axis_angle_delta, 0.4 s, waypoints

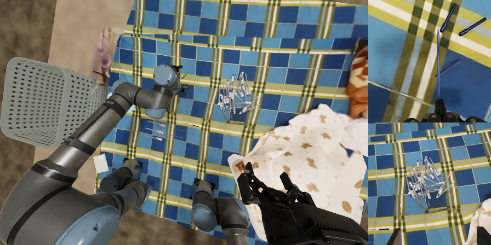R 370 -318 438, 51 -2 -86, -3 -100 0, 88. L 576 39 54, 0 0 -100, 46 -89 0, 1. Camera 465 -113 781, -7 11 -99, 23 -97 -12

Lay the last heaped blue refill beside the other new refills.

right gripper: 8.8
left position: -18.7 -4.0 -0.1; rotation: 0.00 0.01 1.00 35.8; gripper: 0.0
